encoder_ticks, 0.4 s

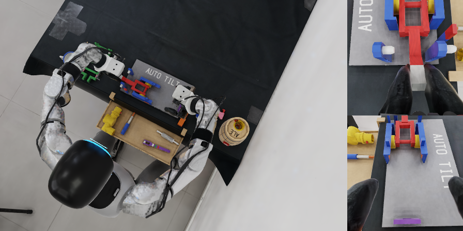R joints -68 -35 59 54 34 -6 71, 343 -41 79, -3 79 -61, 100 3 -1, 77. L joints -61 50 -62 56 -28 -16 -71, 324 169 53, 3 -59 -81, -100 -6 1, 14. Camera 101 -177 1220, 16 9 -98, 49 -87 0
1269,1648,2723,2659,2437,1978,2860,77,1349,2612,1342,2687,1726,1868,1238,14

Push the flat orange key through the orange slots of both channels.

1269,1648,2723,2659,2437,1978,2860,78,1348,2612,1340,2687,1726,1865,1240,29
